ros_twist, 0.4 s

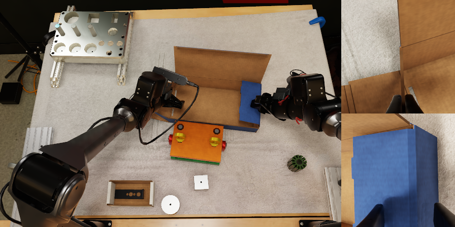R 341 -173 71, 40 43 -81, -12 -85 -51, 42. L 411 92 50, 61 -30 -74, -43 -90 1, 3. Camera 11 33 853, 37 6 -93, 0 -100 -7

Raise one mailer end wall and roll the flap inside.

right_twist: {linear: {x: 0.001, y: 0.008, z: -0.034}, angular: {x: -0.43, y: 0.06, z: 0.00}}
right_gripper: {position: 0.037}
left_twist: {linear: {x: 0.000, y: 0.000, z: 0.000}, angular: {x: 0.00, y: 0.00, z: 0.00}}
left_gripper: {position: 0.000}
